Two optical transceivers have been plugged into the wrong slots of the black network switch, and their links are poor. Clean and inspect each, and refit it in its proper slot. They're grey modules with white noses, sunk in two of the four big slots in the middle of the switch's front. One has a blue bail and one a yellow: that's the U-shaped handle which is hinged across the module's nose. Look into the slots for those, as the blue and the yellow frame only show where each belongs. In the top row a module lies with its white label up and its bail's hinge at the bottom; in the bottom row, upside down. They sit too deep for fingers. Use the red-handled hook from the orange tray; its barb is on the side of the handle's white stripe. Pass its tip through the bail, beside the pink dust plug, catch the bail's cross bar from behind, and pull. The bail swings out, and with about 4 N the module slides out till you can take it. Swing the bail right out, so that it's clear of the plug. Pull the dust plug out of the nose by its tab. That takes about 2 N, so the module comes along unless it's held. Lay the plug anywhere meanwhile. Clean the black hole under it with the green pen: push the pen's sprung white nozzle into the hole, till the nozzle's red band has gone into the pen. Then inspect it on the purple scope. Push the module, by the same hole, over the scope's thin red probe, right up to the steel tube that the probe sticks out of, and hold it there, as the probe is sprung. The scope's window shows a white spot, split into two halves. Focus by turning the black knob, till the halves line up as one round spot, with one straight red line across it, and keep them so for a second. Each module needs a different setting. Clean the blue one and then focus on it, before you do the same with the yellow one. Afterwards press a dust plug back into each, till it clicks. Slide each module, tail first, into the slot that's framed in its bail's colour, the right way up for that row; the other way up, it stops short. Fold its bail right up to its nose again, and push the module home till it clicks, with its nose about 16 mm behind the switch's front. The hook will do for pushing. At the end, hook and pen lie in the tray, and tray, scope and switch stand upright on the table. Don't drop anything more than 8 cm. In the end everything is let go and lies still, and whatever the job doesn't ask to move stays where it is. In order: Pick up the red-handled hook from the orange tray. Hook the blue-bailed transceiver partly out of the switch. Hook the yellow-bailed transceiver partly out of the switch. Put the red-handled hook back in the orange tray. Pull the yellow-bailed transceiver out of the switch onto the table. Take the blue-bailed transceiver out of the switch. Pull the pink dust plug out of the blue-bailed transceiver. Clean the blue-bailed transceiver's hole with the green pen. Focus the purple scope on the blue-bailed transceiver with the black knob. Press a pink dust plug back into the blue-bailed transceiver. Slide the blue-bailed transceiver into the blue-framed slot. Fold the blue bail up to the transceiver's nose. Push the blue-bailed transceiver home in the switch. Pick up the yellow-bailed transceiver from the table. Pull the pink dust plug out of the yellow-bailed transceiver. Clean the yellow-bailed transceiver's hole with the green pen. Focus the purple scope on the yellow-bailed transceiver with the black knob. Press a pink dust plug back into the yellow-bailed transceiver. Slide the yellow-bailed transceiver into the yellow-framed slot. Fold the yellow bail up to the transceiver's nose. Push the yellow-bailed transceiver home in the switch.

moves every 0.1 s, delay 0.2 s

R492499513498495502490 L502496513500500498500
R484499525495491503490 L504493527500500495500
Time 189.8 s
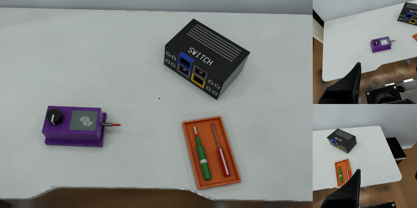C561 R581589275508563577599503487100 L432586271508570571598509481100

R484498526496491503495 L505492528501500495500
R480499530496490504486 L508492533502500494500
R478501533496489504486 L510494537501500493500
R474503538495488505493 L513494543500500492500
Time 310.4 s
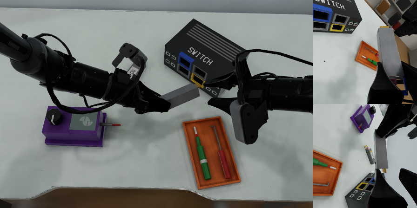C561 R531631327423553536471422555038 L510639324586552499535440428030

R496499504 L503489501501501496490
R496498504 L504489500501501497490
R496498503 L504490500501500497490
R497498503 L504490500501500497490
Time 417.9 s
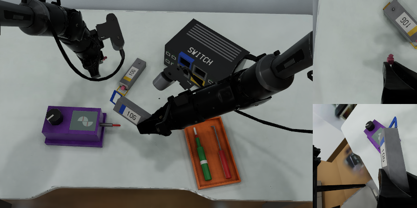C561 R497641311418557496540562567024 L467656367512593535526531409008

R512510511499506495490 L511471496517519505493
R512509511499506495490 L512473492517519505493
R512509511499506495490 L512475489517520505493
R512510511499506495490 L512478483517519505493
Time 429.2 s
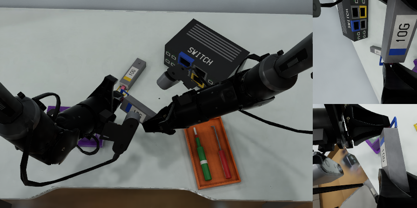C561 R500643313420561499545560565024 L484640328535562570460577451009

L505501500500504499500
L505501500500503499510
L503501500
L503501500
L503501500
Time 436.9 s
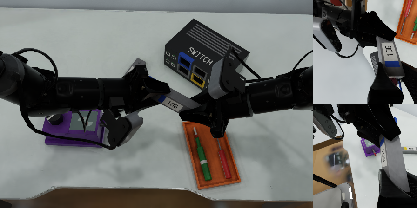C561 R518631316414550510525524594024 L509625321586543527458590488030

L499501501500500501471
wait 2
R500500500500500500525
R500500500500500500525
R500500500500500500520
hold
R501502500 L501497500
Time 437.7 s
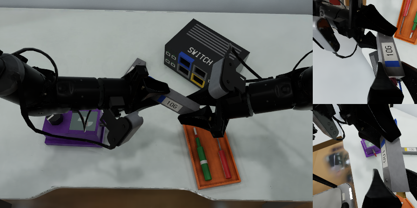C561 R518631316414550510525524594047 L508626322585545527457589488030

R501502500 L501497500
R501502500 L500497500
R512496498 L500497500
R523490497 L500497500
R531485495 L500497500
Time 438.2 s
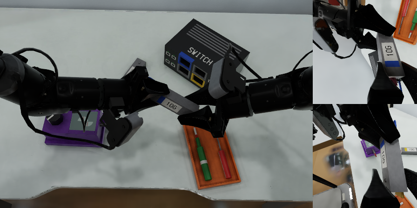C561 R519631316414550511526524594047 L509626321585545527456589488030

R533484494498499500500 L501497500
R522489494 L500499503496496497490
R510495495 L498501506492492496490
R502499497 L497504510487488494490
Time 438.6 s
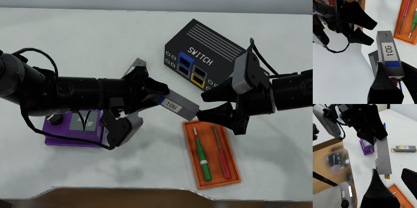C561 R529626315414550511526524593047 L509626321585545527457589487030

L496506513484485493490
R498500509505502499500 L496507514482483492490
R496500520510505499500 L495506515482482492490
R495499534516509497500 L495505516483482491490
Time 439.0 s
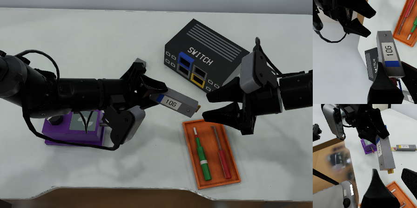C561 R529625315414550511526525593047 L507628324583546531464587468030

R496500544519512495500 L495506515483482491490
R497501535514509496500 L496503511489488493490
R500500537515510495500 L497503511489488493490
R501500541516511493500 L496503512488486492490
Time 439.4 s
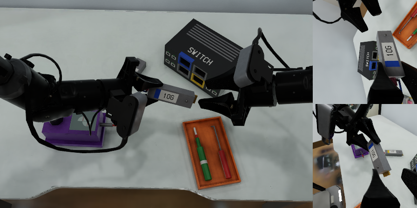C561 R528624325417548527536509593047 L505631328580547538477581447030

R503501547518514490500 L494505515485483491490
R505502550518516489500 L494506515484482491490
R509503548517517488500 L493507515484482490490
R511504546515517487500 L493508514484482490490
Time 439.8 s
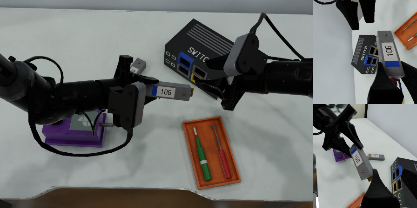C561 R529624339427548549549487586047 L503634331576549543494572430030

R514507542512517485500 L492508513485482490490
R515509539510517484500 L492508514485482490490
R516512532506517483500 L491508514486482490490
R516514527503517483500 L491508513486481490490
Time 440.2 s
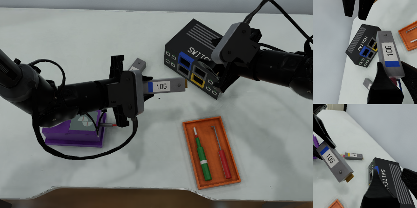C561 R533624351443549566559469574047 L501637334572550548511559420030

R514517519499515483500 L490508513486481490490
R512519513496514484500 L491508512486481489490
R508521504493511486500 L493510512486482489490
R505523498491510487500 L495512512487482489490
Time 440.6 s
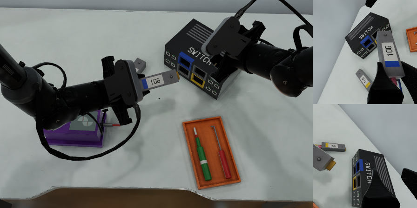C561 R538628357464555575563455563047 L497641337566553554533544416030

R499524492488507489500 L499514512487482489490
R494525488487506491500 L503517511487481489490
R493519490490503495500 L511521510487482489490
R494512493493501497500 L516525510487482489490
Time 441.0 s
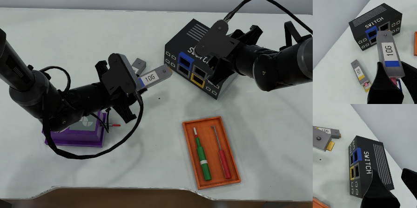C561 R539633356479566572564453561047 L496646341560555558554526420030

R496507497496500499500 L519526507488483489490
R495505499 L518524505489485491490
R495504499 L516520503491488493490
R495504499 L512514502494492495490
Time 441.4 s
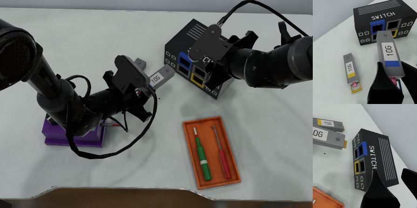C561 R539635354482569570564454562047 L501655343555557561570509429030

R495504499 L510508505497495497490
R495504499 L510504507498497498490
R495504499 L510502508
R495504499 L509502507499498499490
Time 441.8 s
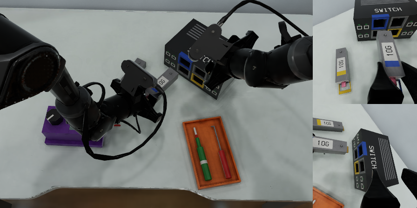C561 R539635354482569570564454562047 L505659344553558562575502434030

R495504499 L508502506
R496503499 L508502506
R497503499 L508501506499498499490
R498502499 L507501505
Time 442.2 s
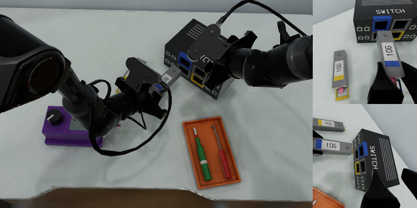C561 R538636354482570569563455563047 L507660346553558562576501435030

L505500503
L503500501
L503499500
L503499500
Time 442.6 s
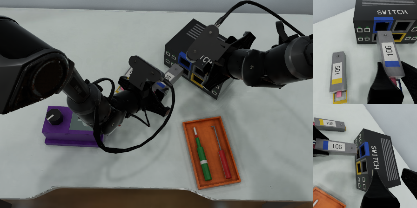C561 R538636354482570569563455563047 L508660347552558563577500436030

L502499500
L502499501
L502499501
L502499501
L502499501
L502499500
L502499500
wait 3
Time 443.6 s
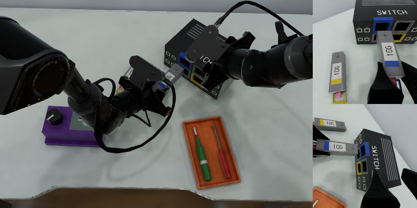C561 R538636354482570569563455563047 L509660347552558563577499437030

L502499503
L502499506
L502499507
L503500507
L503500507
L502500506
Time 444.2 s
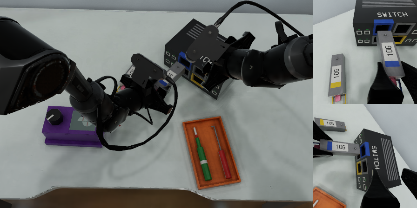C561 R538636354482570569563455563047 L510660349552558563577499437030

L500500503
hold
hold
hold
